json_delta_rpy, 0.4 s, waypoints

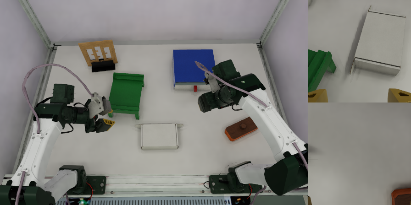R 263 -213 192, 32 11 -94, 31 -95 0, 70. L 201 169 203, 22 -79 -57, -97 -26 -1, 44. Camera -168 6 954, 50 0 -87, -1 -100 -1

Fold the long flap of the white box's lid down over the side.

{"right": {"position": {"x": 2.7, "y": 1.4, "z": -0.5}, "rotation": {"roll": 0.2, "pitch": -0.2, "yaw": 0.1}}, "left": {"position": {"x": -0.1, "y": 0.0, "z": 0.0}, "grip": 0.48}}
